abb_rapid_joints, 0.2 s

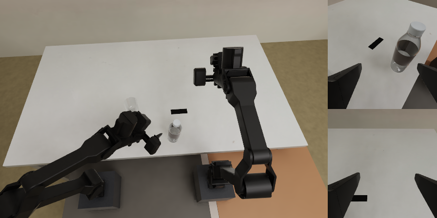R joints -1 70 74 -44 0 0, 352 -255 284, 77 -1 -63, -2 -100 -1, 86. L joints -52 56 35 -16 0 -1, 195 1 158, 50 -63 -59, -78 -62 1, 86. Camera -133 -32 856, 51 -2 -86, -7 -100 -1
T_ROB_R: MoveAbsJ [-0.8,69.6,73.5,-43.6,-0.1,0.4], vmax, fine, tool0;
T_ROB_R: g_MoveTo 86.0;
T_ROB_L: MoveAbsJ [-51.8,55.8,35.3,-15.7,0.3,-0.7], vmax, fine, tool0;
T_ROB_L: g_MoveTo 86.0;

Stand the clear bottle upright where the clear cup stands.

T_ROB_L: MoveAbsJ [-57.8,60.7,33.3,-8.4,0.5,0.0], vmax, fine, tool0;
